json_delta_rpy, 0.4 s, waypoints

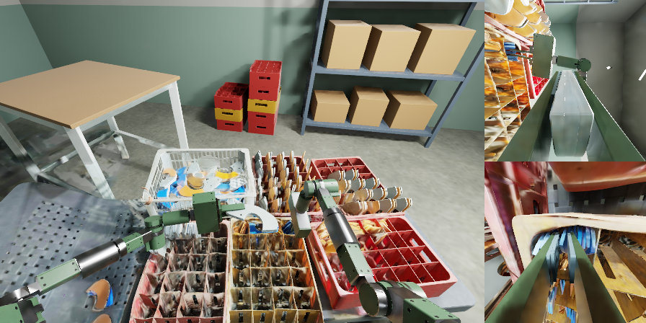R 712 -209 104, 18 1 -98, -98 -5 -18, 10. L 644 6 306, 18 -98 -1, 0 -1 100, 12. Base. Camera 135 -1 908, 79 0 -62, 0 -100 -1

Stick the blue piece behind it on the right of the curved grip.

{"right": {"rotation": {"roll": 0.2, "pitch": -0.6, "yaw": -0.5}, "grip": 0.06}, "left": {"position": {"x": 0.0, "y": 0.0, "z": -0.1}, "rotation": {"roll": 0.2, "pitch": 0.2, "yaw": -0.1}, "grip": 0.00}, "base": {"forward": 0.0, "left": 0.0, "turn_left": 0.1}}
